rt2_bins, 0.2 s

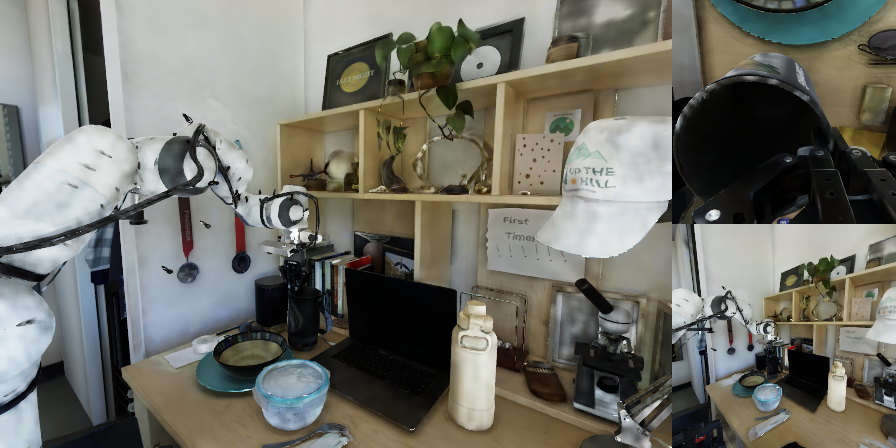R 660 302 165, -2 0 -100, -17 98 1, 8. Camera 95 -565 515, 65 75 -12, 76 -65 0

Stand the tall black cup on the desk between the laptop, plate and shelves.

0 128 128 128 128 128 128 254
